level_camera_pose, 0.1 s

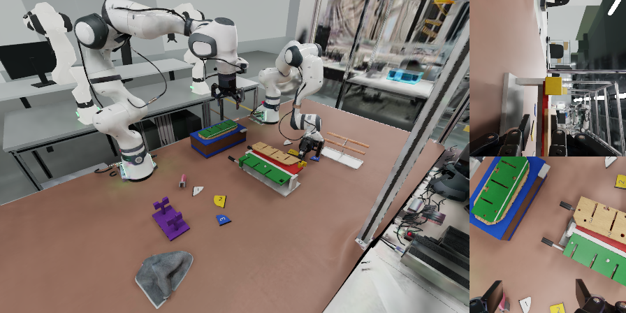R -28 388 950, 2 98 18, 95 4 -31, 84. L 354 689 963, -48 5 -88, -2 -100 -5, 24. Camera 775, 0 58 82, 100 0 0
R493597487502598518595504469084 L588672491452505412498400495024

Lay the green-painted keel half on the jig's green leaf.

R474589495490600498599509490046 L588657499448505415499400495036
